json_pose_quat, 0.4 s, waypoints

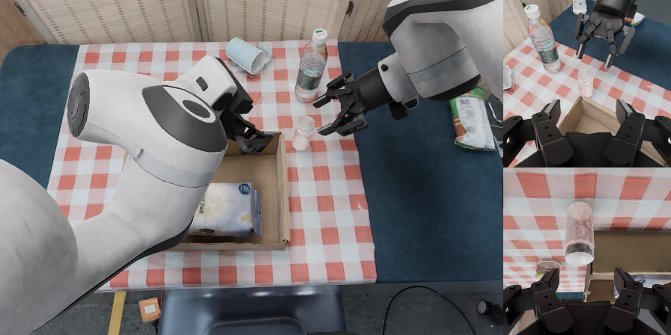R 542 -178 143, -4 72 -70, -100 -4 2, 65. L 469 -25 245, 36 -61 -71, -86 -50 0, 65. Camera 147 -2 765, 40 -2 -92, -3 -100 1
{"right": {"position": [0.542, -0.178, 0.143], "rotation": [0.262, -0.660, 0.643, 0.287], "gripper": 0.065}, "left": {"position": [0.469, -0.025, 0.245], "rotation": [0.189, 0.802, -0.460, 0.330], "gripper": 0.065}}

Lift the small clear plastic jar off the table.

{"right": {"position": [0.550, -0.158, 0.114], "rotation": [0.263, -0.665, 0.641, 0.278], "gripper": 0.066}, "left": {"position": [0.469, -0.026, 0.245], "rotation": [0.190, 0.802, -0.461, 0.330]}}
